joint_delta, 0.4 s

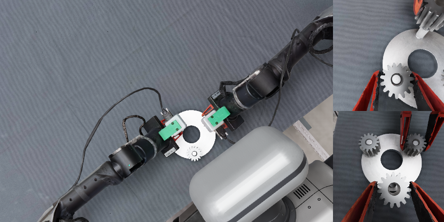R joints 3 133 -37 -46 -55 8, 230 -66 60, 2 64 -77, 100 -2 2, 42. L joints -5 143 -54 38 50 2, 279 24 27, -1 -64 -77, -100 2 0, 42. Camera 265 63 1344, 5 -4 -100, -62 -79 0

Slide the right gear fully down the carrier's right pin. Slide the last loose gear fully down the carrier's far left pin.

R501498499504509499486 L503501495500494506486
